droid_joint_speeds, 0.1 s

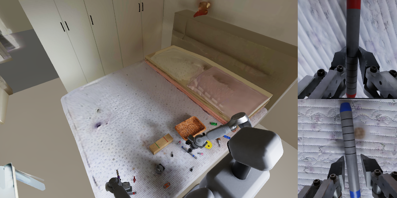R joints -4 38 -73 103 118 -24 50, 365 -200 19, 16 2 -99, 17 -98 1, 27. L joints 23 -33 28 -58 19 -34 66, 401 488 14, -9 -16 -98, -90 45 1, 17. Camera 41 520 1495, 56 -40 -73, -58 -81 0

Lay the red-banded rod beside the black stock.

[0.15, -0.18, 0.06, 0.25, 0.15, -0.13, 0.12, 0.68, 0.02, 0.20, -0.04, -0.31, -0.14, 0.13, 0.11, 1.00]
